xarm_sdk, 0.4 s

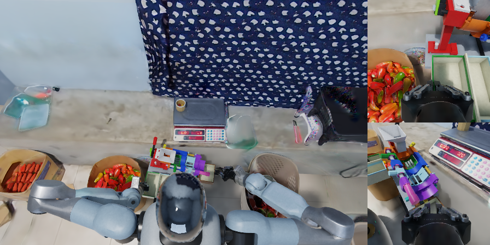R 368 -188 59, 46 56 -69, 78 -63 1, 15. L 289 238 -2, 51 -5 -86, -11 -99 -1, 3. Camera -88 -12 1334, 52 2 -85, 4 -100 0
right.set_servo_cartesian([367.9, -187.7, 58.5, 178.8, -46.1, 52.1])
right.set_gripper_position(121)
left.set_servo_cartesian([289.3, 238.2, -1.5, -179.3, -31.1, -6.7])
left.set_gripper_position(28)

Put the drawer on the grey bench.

right.set_servo_cartesian([368.1, -187.7, 58.6, 178.8, -46.1, 52.0])
right.set_gripper_position(131)
left.set_servo_cartesian([287.7, 186.2, -36.1, -179.3, -30.7, -7.0])
left.set_gripper_position(0)
